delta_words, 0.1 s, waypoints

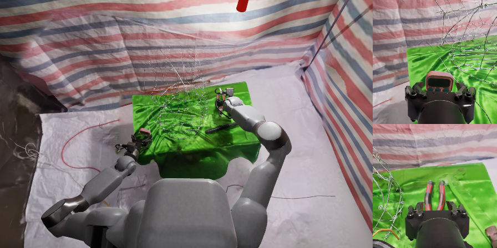R 236 1205 660, -5 85 52, 100 0 9, 62. L -263 1231 452, 18 54 82, 98 0 -21, 86. Camera 1264, 0 92 38, 100 0 0

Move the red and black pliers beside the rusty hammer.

R up 1 near 1 close 41 L left 1 down 1 open 1
